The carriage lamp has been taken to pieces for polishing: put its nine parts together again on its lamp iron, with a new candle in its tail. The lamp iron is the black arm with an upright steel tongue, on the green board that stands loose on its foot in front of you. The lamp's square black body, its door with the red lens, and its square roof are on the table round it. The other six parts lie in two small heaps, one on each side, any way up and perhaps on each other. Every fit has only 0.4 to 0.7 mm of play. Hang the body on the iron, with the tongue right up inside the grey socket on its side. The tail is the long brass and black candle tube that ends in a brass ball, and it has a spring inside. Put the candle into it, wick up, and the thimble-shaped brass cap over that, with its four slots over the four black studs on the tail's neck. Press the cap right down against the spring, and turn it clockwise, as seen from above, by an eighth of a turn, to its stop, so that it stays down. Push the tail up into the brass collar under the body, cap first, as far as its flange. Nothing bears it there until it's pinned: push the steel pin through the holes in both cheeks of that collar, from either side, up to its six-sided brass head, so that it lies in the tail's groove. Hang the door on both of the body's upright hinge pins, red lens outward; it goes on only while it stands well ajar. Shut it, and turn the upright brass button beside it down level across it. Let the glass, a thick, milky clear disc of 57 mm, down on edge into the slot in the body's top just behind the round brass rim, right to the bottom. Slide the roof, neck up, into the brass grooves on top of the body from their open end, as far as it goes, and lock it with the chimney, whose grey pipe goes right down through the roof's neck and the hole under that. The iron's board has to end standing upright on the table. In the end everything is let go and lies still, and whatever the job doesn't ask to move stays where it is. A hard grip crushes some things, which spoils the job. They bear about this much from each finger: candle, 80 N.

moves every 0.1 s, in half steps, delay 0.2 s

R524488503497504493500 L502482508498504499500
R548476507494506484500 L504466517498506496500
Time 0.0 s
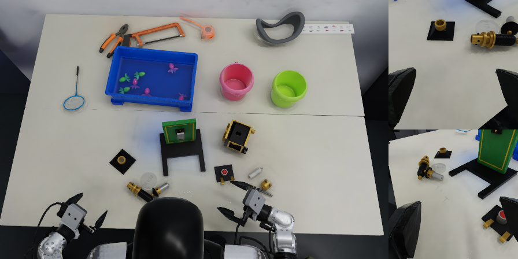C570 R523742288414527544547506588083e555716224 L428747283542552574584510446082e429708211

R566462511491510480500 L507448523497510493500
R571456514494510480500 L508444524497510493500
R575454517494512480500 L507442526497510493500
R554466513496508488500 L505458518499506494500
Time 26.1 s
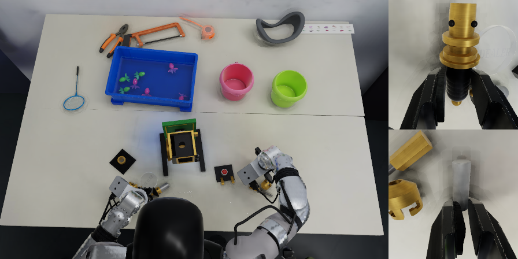C570 R555768313500600500444500583014e559697274 L459767293504596527555475580024e431724241

R492454505 L502444501
R490468508 L505454503
R490482508 L504466505
R493490507 L502476504
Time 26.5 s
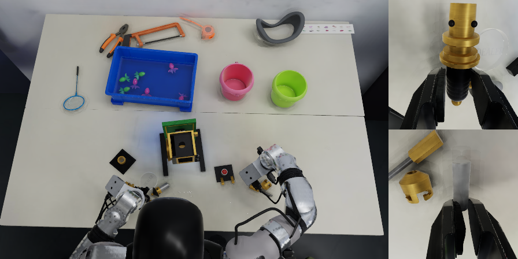C570 R555763312502600499444502583014e561694273 L458761292503596526555477580024e429723241

R495492508 L502476504
R497492508 L502480504
R499492509 L503488502
R497494508 L506494502
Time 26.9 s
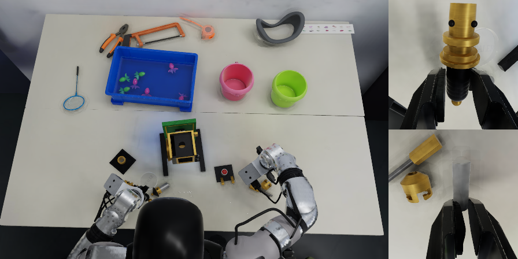C570 R555762312501600499443501582014e561693273 L458757292503596527555476580024e429723242

R500496504 L505496503
L505496503
L505496503
L503496502
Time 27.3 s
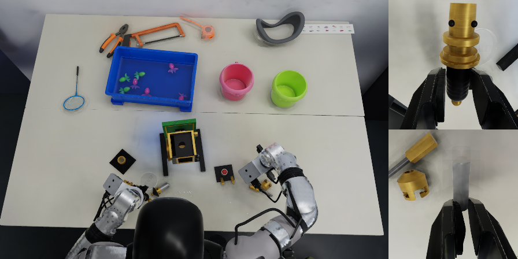C570 R554761313500600500444500583014e561693273 L458757292503596527555476580024e428722243

hold
hold
hold
hold
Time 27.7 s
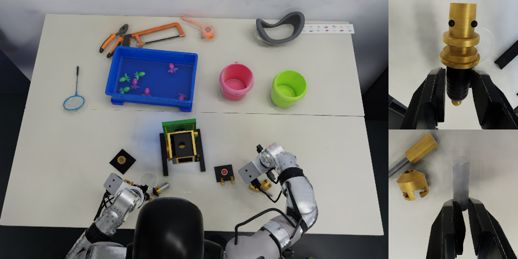C570 R554761313500600500444500583014e562693273 L458756292504596527555475580024e428722243

R488492497503492502490 L499496502506504502490
R473484495510486504490 L498492499513510501490
R453472492517474506490 L497488498523520501490
R438468489522468509490 L496484500532524501490
R430466487525464509490 L498480503537528502490
R426464486527462510490 L501476506539528501490
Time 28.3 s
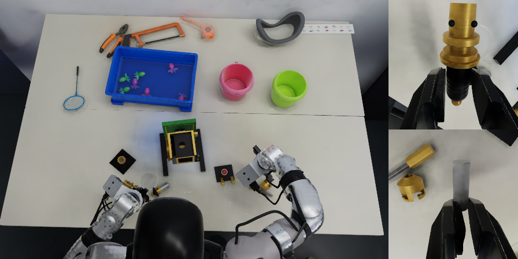C570 R550757312497600507437493577014e564690270 L458755291506594534561469573024e426720239

R426462486529462511490 L500476504539530501490
R428462487529462511490 L500476504539530501490
R426462486527462510490 L500476504539530501490
R429460486527462510490 L500476504539528501490
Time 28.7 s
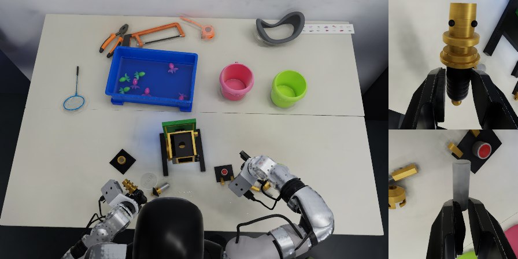C570 R539750310488597521423478560014e567686265 L458752291514585551572456554024e421713231

R429460486527462510490 L498476503538528503490
R430460484529462511490 L498476503538528503490
R427462485529462511490 L496478502538528503490
R430460484527462510490 L494478501538528503490
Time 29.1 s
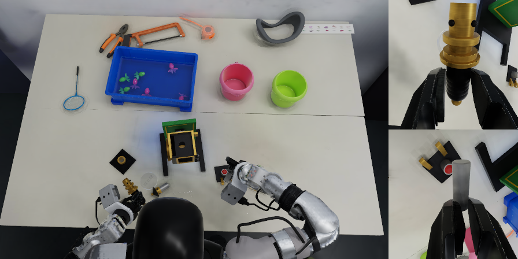C570 R527743307476592533414465537014e569683263 L458749290524572565579446530024e418706225

R430460484527462510490 L492478502538528503490
R430458484529462511490 L493478500540528504490
R430458484529462511490 L493480500540526504490
R430458484529462511490 L492480497538526503490
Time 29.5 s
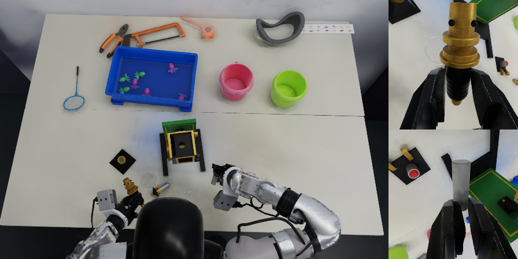C570 R515736305463584540411455512014e569683262 L458745289537557574582443503024e417701221

R428458483529462511490e495522511 L492480497538528503490
R429458481529462511490e493526515 L493480496537528502490
R431456482530462509490 L492482495537526502490
R431454485530464509490 L493484493534524503490
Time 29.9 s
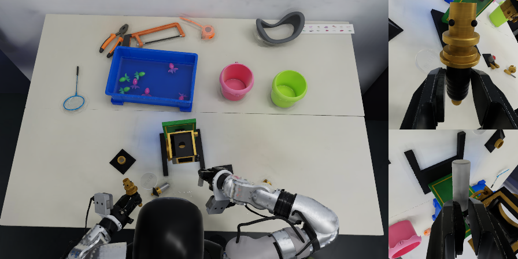C570 R504728302448574543415450485014e568684264 L458742289550540577580445476024e417699219

R429458481529462511490 L493486496528518504490
R432460481529462511490 L493488496522514502490
R432458481529462511490 L495494497513508501490
R432458481529464511490 L494498498506502502490
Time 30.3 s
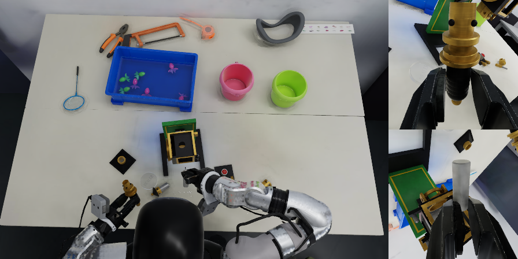C570 R492721300435563542424449459014e566687268 L458739288561526575576452456024e417700219

R434460482527464510490 L496498500
R437460484527466510490 L496498500
R430464487527466510490e457524542 L496500500
R425468488527466510490e448528545 L496500500
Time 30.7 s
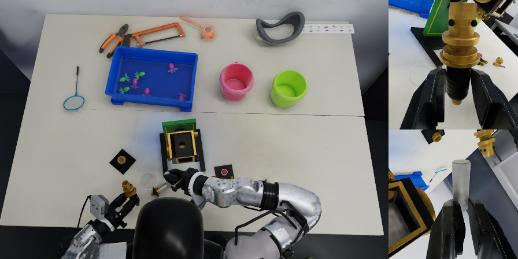C570 R480713297422552536440454435014e561689274 L457739288563524574574454452024e417700219

R447478495520478506490
R449494506517486503490
R435504509511488505490
R421508509511486505490
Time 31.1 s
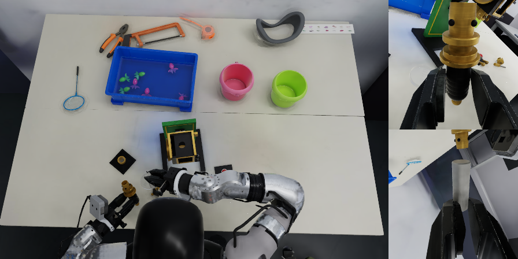C570 R469708295414544527454461420014e553693281 L457739288562524575575454452024e417700219

R449510510509494501490
R459514512
R460516510
R456514510
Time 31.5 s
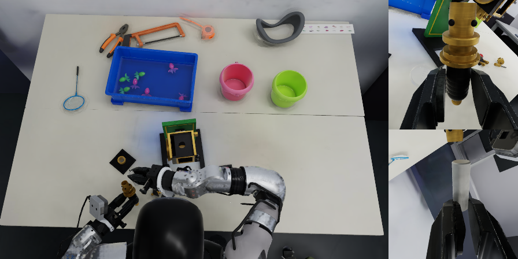C570 R458710296412541524460464416014e544695286 L457739288562524575575454452024e418700219

R465512511
R471508508
R477504502
R484504499
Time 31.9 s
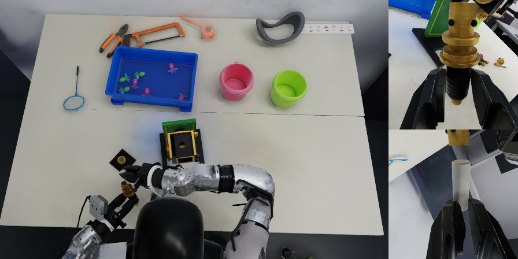C570 R452713298412542524460464416014e538697288 L457739288562524575575454452024e418700219

R486506496
R485508493
R486510491
R486510491
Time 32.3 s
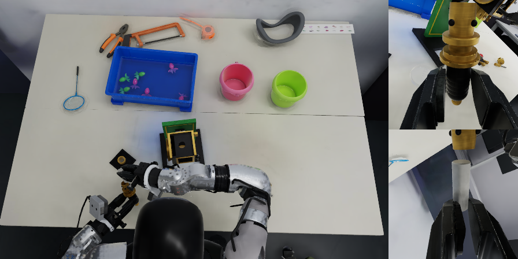C570 R450715299413542525459465416014e536698288 L457739288562524575575454452024e418700219

R489506491
R493500493
R494496491
R494496491
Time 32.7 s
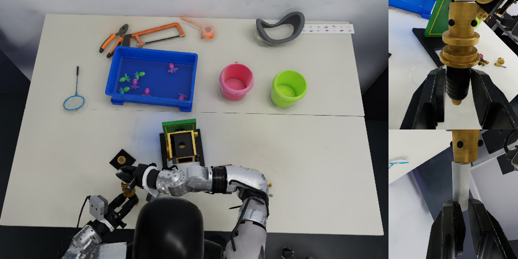C570 R449717299413542525459465416014e535700288 L457739288562524575575454452024e418700219

R494496491
R494496491
R495496492
R496496495
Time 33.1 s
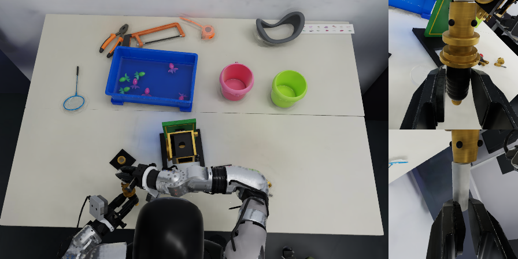C570 R449717298413541525459465416014e535700287 L457739288562524575575454452024e418700219

R498498496
hold
hold
hold
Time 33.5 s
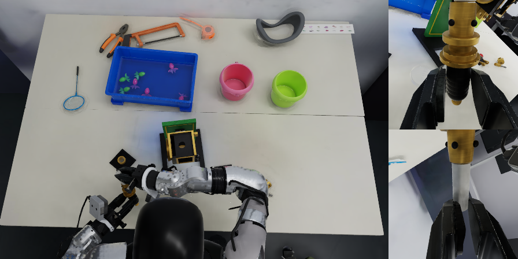C570 R448717298412541524460465415014e534700287 L457739288562524575575454452024e418700219

hold
R497500501
hold
hold
R500502504
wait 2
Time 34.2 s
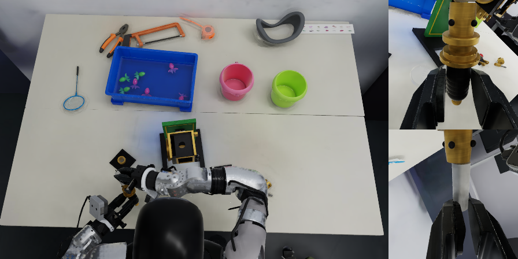C570 R448717297412540524461465415014e534700287 L457739288562524575575454452024e418700219

R499502497
R499504497
R502506497
R503508495
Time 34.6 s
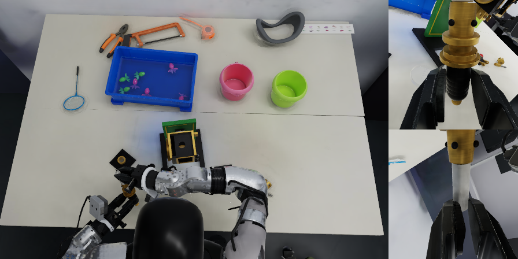C570 R448717298412541525460465415014e534700287 L457739288562524575575454452024e418700219

R503510492
R503510492
R503510492
R503510492
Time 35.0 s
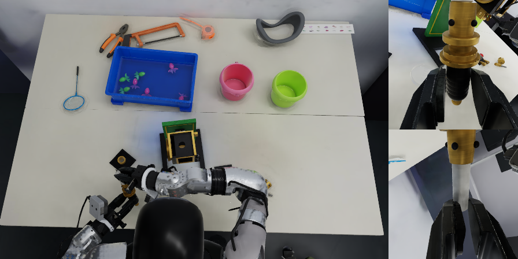C570 R448717298412539525460465415014e534701287 L457739287562524575575454452024e418700219

R503510492
R503510492
R502508494
R500506496
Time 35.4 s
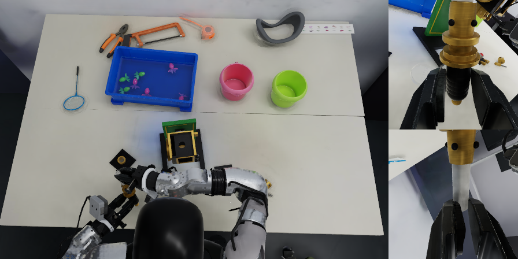C570 R448718298412539525460465415014e535701287 L457739287562524575575454453024e418700219

R500506496
R498494503
R498492503
R498492503
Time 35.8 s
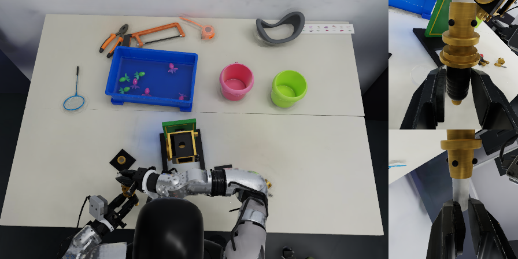C570 R449720296412542524461466415014e535702287 L457739288562524575575454452024e418700219

R500494504
R500494504
R499494502
R499496502
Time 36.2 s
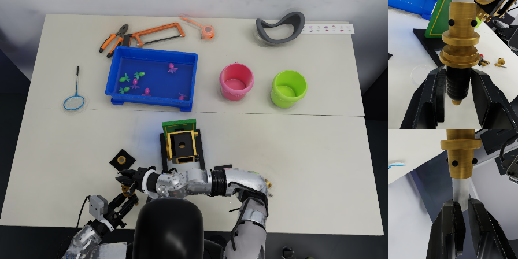C570 R449720297412541524460465415014e535702287 L457739288562524575575455452024e418700219

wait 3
R502506497
R503512492
R505518489503500502490
R506520487
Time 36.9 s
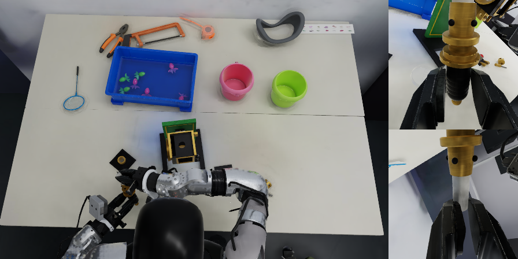C570 R449719297412540525460465415014e535702287 L457739288562524575575455452024e418700219

R507522485
R507524485
R505524484502498497490
R504520486
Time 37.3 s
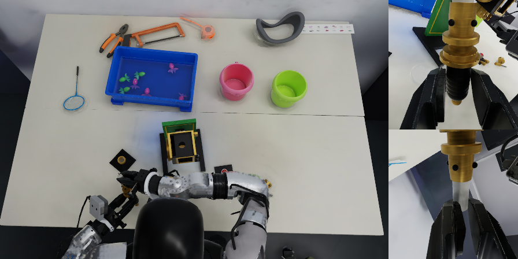C570 R449721296411538526460465415014e536704285 L457739287562524575575454452024e418700219

R504516490
R503514492
R503514492
R503512492
